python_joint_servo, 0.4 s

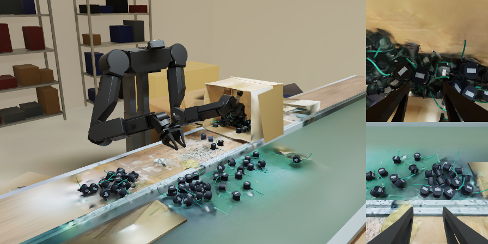R joints -19 26 44 -111 -15 -47 56, 466 -165 127, 85 0 -53, 0 -100 1, 42. L joints 21 11 28 95 -55 59 -79, 327 429 112, -7 77 -64, 100 9 0, 48. Camera 1408 -997 700, -70 63 -34, 67 74 0
right.servo_j([-0.336, 0.446, 0.761, -1.938, -0.262, -0.822, 0.970])
right.gripper.move(0.042)
left.servo_j([0.367, 0.188, 0.481, 1.666, -0.956, 1.030, -1.373])
left.gripper.move(0.048)

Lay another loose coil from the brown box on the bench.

right.servo_j([-0.336, 0.445, 0.760, -1.938, -0.261, -0.822, 0.970])
left.servo_j([0.367, 0.184, 0.488, 1.658, -0.959, 1.038, -1.367])
left.gripper.move(0.049)
